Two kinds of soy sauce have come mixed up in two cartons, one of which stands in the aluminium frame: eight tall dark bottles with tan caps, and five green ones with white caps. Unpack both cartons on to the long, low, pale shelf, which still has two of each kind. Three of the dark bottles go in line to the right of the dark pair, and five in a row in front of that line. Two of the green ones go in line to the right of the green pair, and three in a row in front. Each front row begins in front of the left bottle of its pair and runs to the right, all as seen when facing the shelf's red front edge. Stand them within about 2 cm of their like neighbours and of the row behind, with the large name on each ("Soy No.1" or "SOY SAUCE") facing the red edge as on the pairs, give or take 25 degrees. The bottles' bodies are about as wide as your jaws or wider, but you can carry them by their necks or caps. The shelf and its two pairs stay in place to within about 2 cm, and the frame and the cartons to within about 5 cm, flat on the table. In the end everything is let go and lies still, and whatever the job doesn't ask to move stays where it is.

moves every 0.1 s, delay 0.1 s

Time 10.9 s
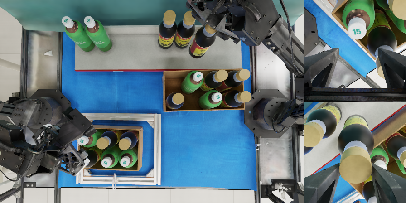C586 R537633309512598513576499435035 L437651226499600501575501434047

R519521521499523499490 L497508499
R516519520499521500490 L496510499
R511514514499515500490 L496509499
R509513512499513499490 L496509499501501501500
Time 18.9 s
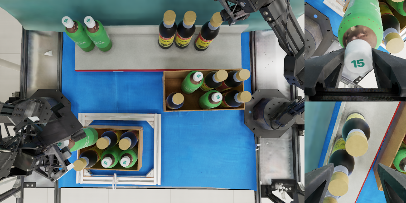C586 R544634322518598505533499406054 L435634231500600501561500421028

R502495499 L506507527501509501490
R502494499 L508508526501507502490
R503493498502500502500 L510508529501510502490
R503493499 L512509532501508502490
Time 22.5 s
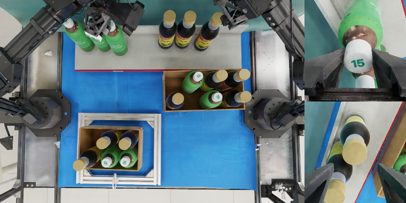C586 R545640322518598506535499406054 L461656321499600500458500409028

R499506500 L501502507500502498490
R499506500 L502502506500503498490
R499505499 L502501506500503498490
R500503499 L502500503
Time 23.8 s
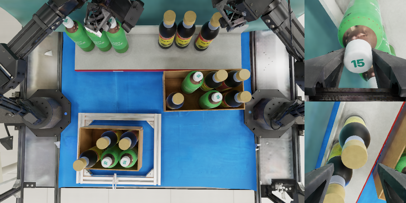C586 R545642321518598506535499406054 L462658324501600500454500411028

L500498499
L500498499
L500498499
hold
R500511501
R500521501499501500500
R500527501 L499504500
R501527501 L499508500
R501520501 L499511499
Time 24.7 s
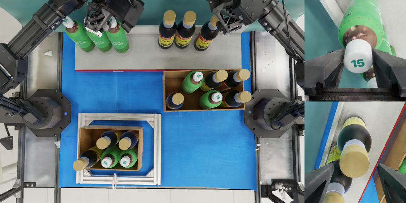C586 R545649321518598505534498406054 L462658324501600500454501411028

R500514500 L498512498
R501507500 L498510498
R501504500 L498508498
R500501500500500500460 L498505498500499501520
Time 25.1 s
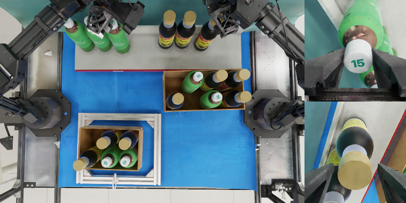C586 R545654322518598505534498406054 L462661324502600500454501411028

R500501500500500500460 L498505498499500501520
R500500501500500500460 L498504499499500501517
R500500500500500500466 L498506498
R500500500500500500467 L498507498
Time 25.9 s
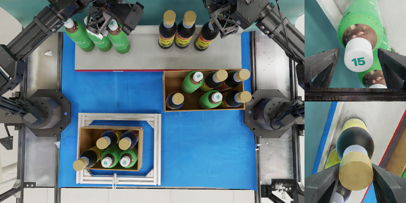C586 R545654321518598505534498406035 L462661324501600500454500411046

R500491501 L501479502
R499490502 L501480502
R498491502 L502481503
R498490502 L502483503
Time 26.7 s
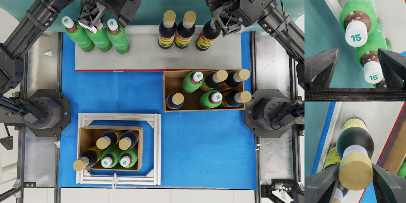C586 R546650321518598504533497406035 L461648323501600500454500411046

R498487503 L503486502
R499489502 L502490502
R499493503 L502496503
R499496503 L502501503
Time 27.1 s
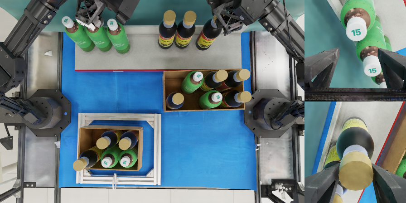C586 R546648321518598503533497406035 L461644323501600500454500411047

R499496503 L502502502
R499496503 L502502503
R499496503 L503502502
R499498502 L502501502
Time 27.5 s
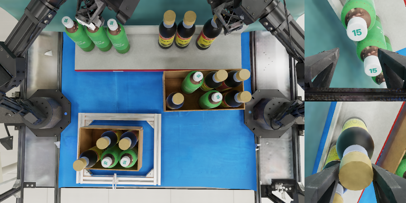C586 R546647321518598504534498406035 L462644324501600500454500411047

R499499502 L501501502
R500500501
hold
hold
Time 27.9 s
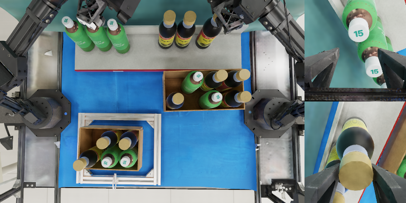C586 R545647322518598504534498406035 L462645324501600500454500411047

hold
R501499500 L510500495500499498500
R502499500 L519501491499499495500
R504498500 L530502484498499491500
R506497501 L539502478497501489500
R506497500 L534501480498501490500
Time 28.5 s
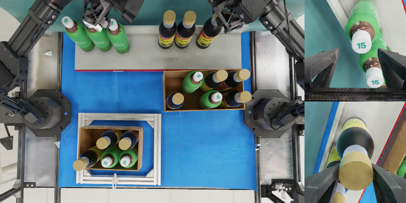C586 R546647322518598504534498406035 L468645322508600499457502410047

R507497499 L534503479497501490500
R508497498 L536503479496500489500
R508495498 L539504476496500489500
R509494498 L540505474495501488500
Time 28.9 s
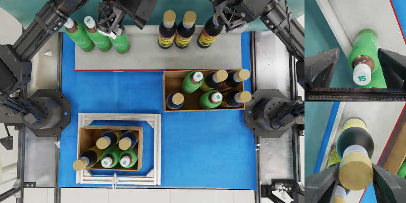C586 R547647323518598504534498406035 L481645316523597496459506409047

R510494498 L541506472495501488500
R511494498 L540506473495500488500
R509495498 L529505479496500492500
R508495498 L529505478495500491500
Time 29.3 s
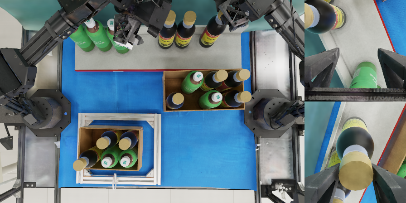C586 R549646323518598504534498406035 L494645308536593492461508408047

R509496497 L532506477494499490500
R510496497 L538506474494499488500
R509495497 L529505477496500491500
R508496498 L529505477495500491500
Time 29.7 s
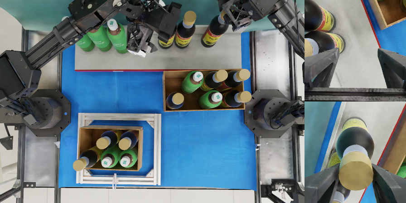C586 R551646323518598504534498406035 L505646302548587489464508407047

R509497497 L532506476494499490500
R509497497 L536506473493499488500
R508496497 L528505477495500491500
R509497498 L528506477495499492500
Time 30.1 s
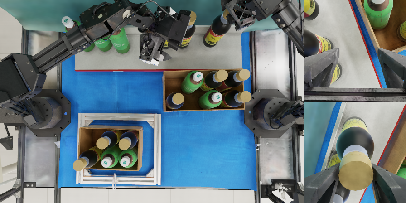C586 R553646323518598504534498406035 L514648297557581486467507406047

R509498498 L531507477494498491500
R510498498 L534508474493498489500
R510499498 L535509471493498489500
R510499498 L533510473493498490500
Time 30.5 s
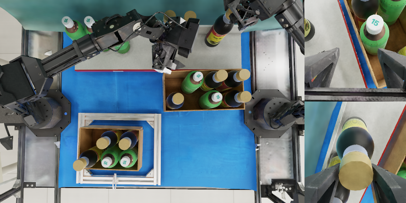C586 R555646324518598504534498406035 L526650290568571483471505404047

R509500498 L529509477494498491500
R508501497501499501490 L522509481495498493500
R508501498 L517509485496498495500
R507501497 L514508486497499496500
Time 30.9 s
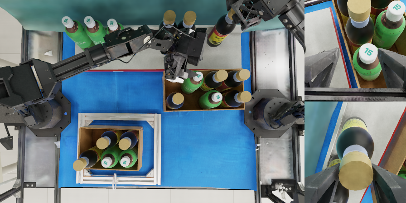C586 R557647324517598505535498406035 L534653285575564481475501403047

R506501497 L511507487498500497500
R505500497 L507505489
R504500497 L503506491
R504500497 L501507492
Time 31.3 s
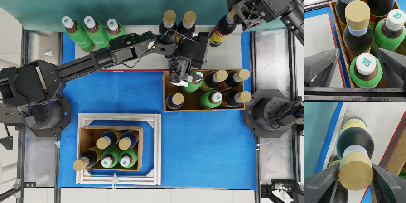C586 R558648324517598505535499406035 L537655284576562481476500403047

R504502497 L501509494
R504502498 L501510494
R504502497 L500509493
R504500498 L500507493
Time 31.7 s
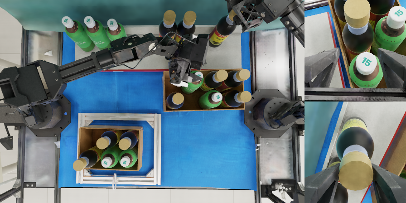C586 R558649324517598505535499406035 L537658284577562481476500403047

R504499497 L500503493
R504498497 L500501493
R503498497 L500501493
R503499497 L500501493
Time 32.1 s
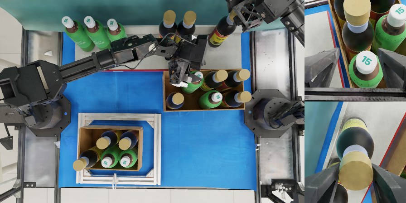C586 R558649324517598505535499406035 L537658284577562481476500403047

R503499497 L500500493
R502499498 L500499494
L500498496
L500498499
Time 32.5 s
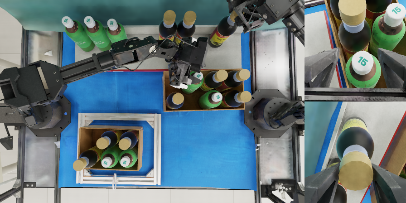C586 R559649323517598505535499406035 L537659282576562480475500403047

L500498500
L500498501
L500498501
L500498501
L500498501
L500498501
L500498501
L500498501
L500498501
L500498500
L500498500
L500510498
L500524497500501499500
R500506500 L499532498
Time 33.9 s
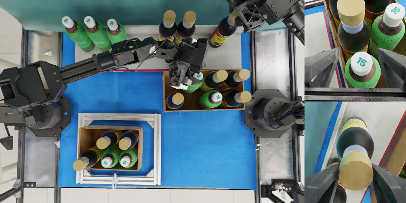C586 R559649323517598505535499406035 L537661282577561480474501403047

R500510501 L499536498
R500513500 L500532499
R500512501 L500528499
R500509500 L500522499
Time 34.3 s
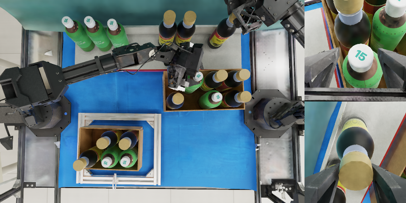C586 R559653323517598505535499406035 L537668282578559480474502403047

R500506500 L499517498
R500503500500501500521 L499515498499500502460
R500502500500501500521 L499513498500500502460
R500502500500501500517 L499512498499500503467
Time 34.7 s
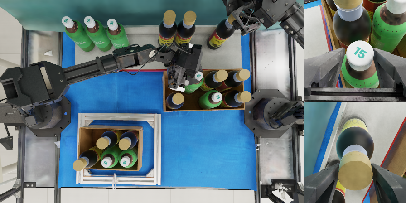C586 R559653323517598505536499407044 L537669282578559480474501403031

R500504501 L499513498499500503472
R499505501 L499512499500500502472
R499505501 L499512499499500503472
R499505501 L499511499
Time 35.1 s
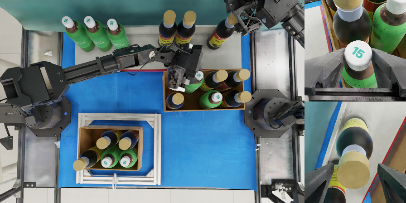C586 R559653323516599506535500406054 L538669282578559480475502403028

R500492500 L499503499
R500479500 L499496499
R500465500 L499483498
R500459501 L500469499
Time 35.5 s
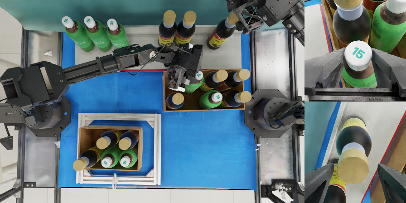C586 R559649323517598505534499406054 L537669281577561480475501403028

R500467501 L501456499
R500476502 L503442500501500496490
R499485502 L503441501502500494490
R499491502 L502436500502501494490
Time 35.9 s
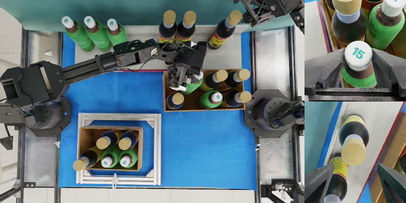C586 R559638323517598505534499406054 L536664281573565479474497403028

R499495501 L501432500502500493490
R499498501 L501432500502500493490
L500443500502500493490
L500448499502500493490
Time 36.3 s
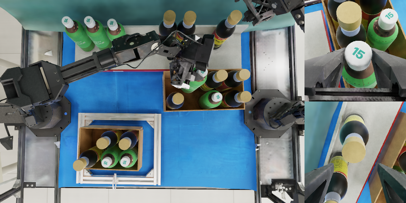C586 R559637323517598505534499406054 L537651281573565479474498404028

L499451499501499493490
L500452499501499493490
L500455499501500494490
L499459499501500494490
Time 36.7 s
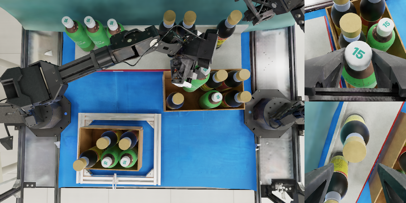C586 R559637323517598505534499406054 L537644281573565479474498403028

L500464499501500494490
L500469499501500495490
L500469500501499495490
L501471500500499495490
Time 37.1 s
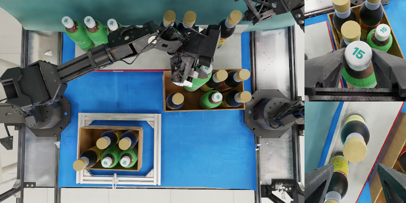C586 R559637323517598505535499406054 L537639281574564479474499404028

L501475499500500495490
L501478499500500495490
L501479500500500495490
L501481500500500495490
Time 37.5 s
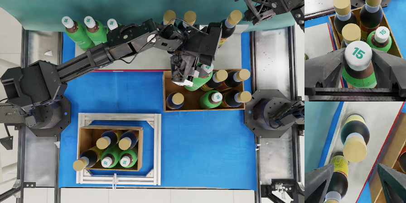C586 R559637323517598505535499406054 L537637281574564479474499404028

L501482500500500496490
L501481500500499495490
L501485499500499496490
L500489499
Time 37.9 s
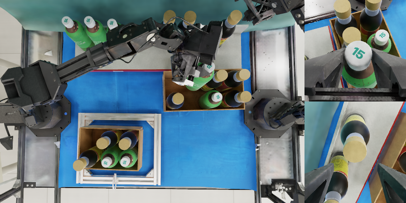C586 R559637323517598505535499406054 L537635281575563479474500404028

L499490500
L499491500
L498493500
L499495499
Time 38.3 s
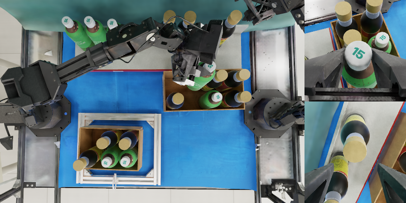C586 R559637323517598505535499406054 L537634281576562480474500403028

L498495499
L498495500
L499497500
hold
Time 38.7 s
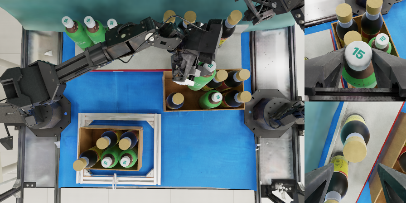C586 R559637323517598505535499406054 L537633281577561480474500403028

hold
hold
R501500498 L492500502
R502500495500499500500 L484500503500499501490
R503500490499498500500 L473500505500497501490
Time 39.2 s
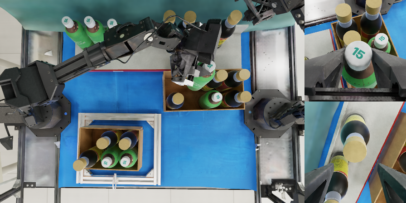C586 R559637323517598505535499406054 L536632281577561480474500403028

R504499485499497501500 L465500510500495500490
R504499482499496502500 L460502513500494500490
R503499480499496502500 L458504515500494501490
R502500483499497502500 L466506512499496501490
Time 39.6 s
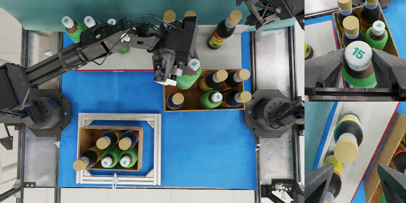C586 R561637319516599504537498407054 L522630283578560485480501402028

R502500483499497502500 L467509511499496502490
R503501481499496502500 L465511510499495502490
R503500480499496502500 L463511511499495502490
R503502480499496502500 L462511513499494502490
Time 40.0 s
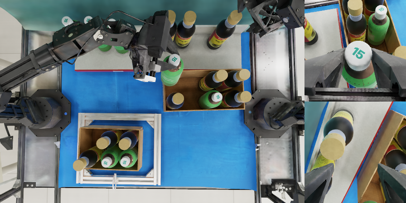C586 R562637314514599504539498408054 L511629285579560488484501401028

R503502480499496502500 L461514513499494502490
R504502480499496502500 L460515513499494502490
R502502485499497501500 L474515510499496502490
R502503484499497501500 L474516510498496503490
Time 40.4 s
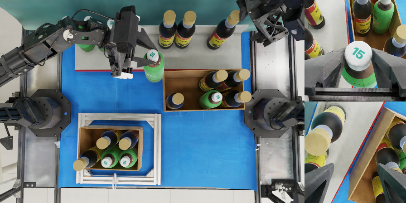C586 R563637309511599504542499409054 L497629288580559494491502400028

R503504483499496501500 L470519510498495503490
R503504480499496502500 L463519512498494503490
R502504485499497502500 L473518512498495503490
R502505484498497501500 L473520512498495503490
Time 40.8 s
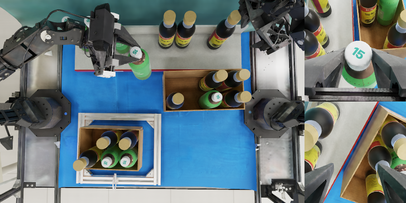C586 R564637304509599504545500411054 L486629291581559499497502400028

R503505482498496501500 L470521511497495503490
R503506480498496502500 L464523513497494504490
R502505485499497501500 L474521511497496504490
R502506485499497501500 L474523511497496504490
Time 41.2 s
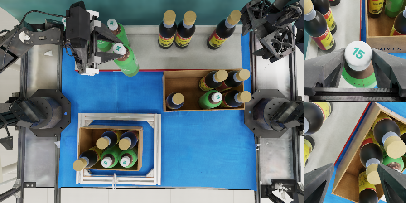C586 R565638299507600504548500412054 L474631294581558505503503400028

R502507483498496501500 L470525510496496503490
R503508481498496502500 L464526512496494503490
R502507486498497501500 L474523512496495503490
R502508486498497501500 L475525511495496504490
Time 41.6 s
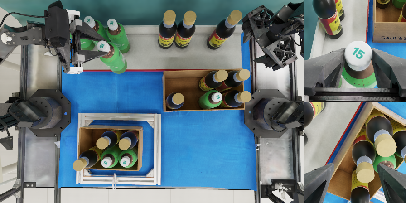C586 R567639293504600503551500414054 L461633297581558511511504401028

R502510484498497500500 L471528510495496504490
R503510482498496501500 L465529512495494504490
R501508487499497501500 L476524511495496503490
R502509488498498501500 L477526510494496503490
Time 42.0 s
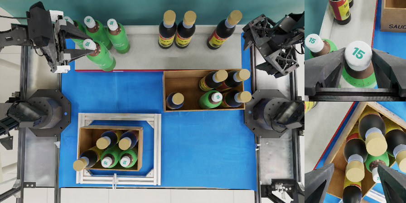C586 R568641289503600503554501416054 L452636299579559516515505401028

R502511486498497500500 L473528510494496502490
R502512486498497500500 L469529511494495502490
R501513485498497500500 L466530514493494502490
R502514486498498500500 L468530512493495502490
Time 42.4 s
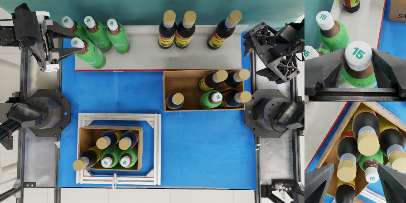C586 R569643285501600502556501417054 L442640302578559521521506402028

R501514488498498500500 L474529509492497502490
R501514491498498500500 L479527508493497501490
R500514493497499499500 L484526507492498500490
R500513494 L486524506493498500490
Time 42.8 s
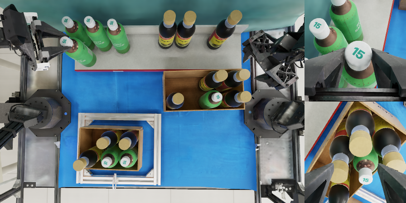C586 R569647282500600501558501419054 L431645304576560525526507404028

R500512494498499499500 L489523506492499500490
R499509495 L494520504492499500490
R499510496 L496520504492500499490
R499512497 L496521504493500499490
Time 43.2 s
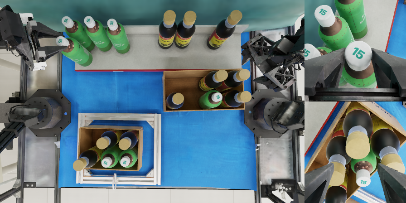C586 R570648281500600501559501419054 L428647305575560527528507404028

R499513498 L496521505493500499490
R499513498 L496521506492499499490
R500513497 L496522506492499499490
R500511497 L497521505492499499490
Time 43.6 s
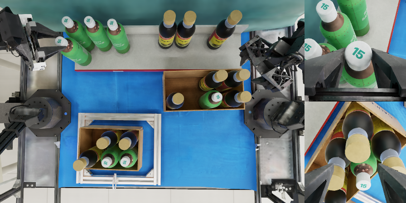C586 R569651281500600501559501419054 L426649306575560528529508405028

R499508497 L499518504492500499490
R499506498 L500516503492500499490
R499505498 L501516503492501499490
R499505498 L501516502492501499490
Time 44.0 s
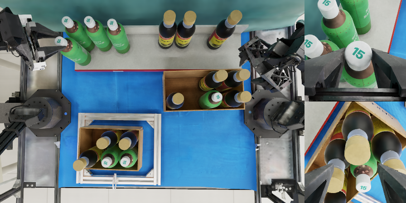C586 R570652281500600501559501419054 L426650306575560528530508405028

R499505498 L501516503492501499490
R499504498 L501511502494500499490
R500503499 L500507501496500499490
R500502499 L500504500
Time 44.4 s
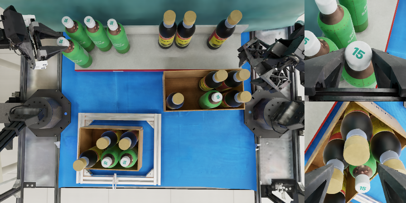C586 R569653281500600500559500419054 L426653307575561525530502405028

L500502500
hold
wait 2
R500510500 L501505499
R500519500 L502511499
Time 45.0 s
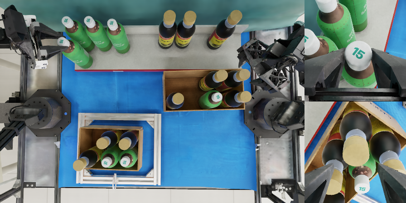C586 R569654280501600499559499419054 L426654307576561524530501405028

R500525500 L502513499
R500524500 L502512499
R500519500 L502508499
R500513501 L502506499
